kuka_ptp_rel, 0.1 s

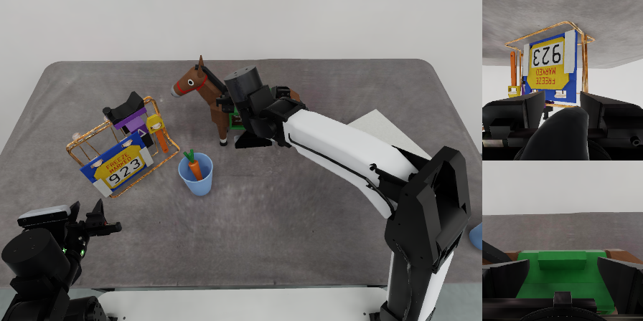R joints 39 115 94 -17 35 -157, 487 -30 205, 86 -2 -51, -3 -100 0, 80. L joints 8 11 12 -23 2 0, 228 327 139, 91 11 -40, -12 99 -1, 43. Camera -5 8 695, 52 -1 -85, -1 -100 0

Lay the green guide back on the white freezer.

R: PTP_REL {A1 -0.25, A2 0.49, A3 0.41, A4 0.18, A5 -0.22, A6 -0.19}
R: GRIP(80.5)
L: GRIP(42.4)
